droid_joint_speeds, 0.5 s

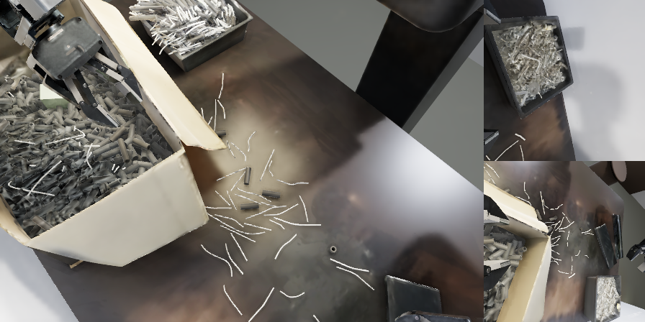R joints -22 -50 36 -101 -8 11 77, 382 -159 191, -18 68 -71, 97 25 0, 43. L joints 31 11 21 -130 0 42 -34, 359 335 142, 79 -22 -58, -28 -96 -2, 107. Camera 458 180 620, -31 -34 -89, -75 67 0

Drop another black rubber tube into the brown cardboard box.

[0.44, -0.06, -0.25, -0.55, -0.31, 0.41, -0.57, 0.59, 0.00, 0.00, 0.00, 0.00, 0.00, 0.00, 0.00, 0.00]
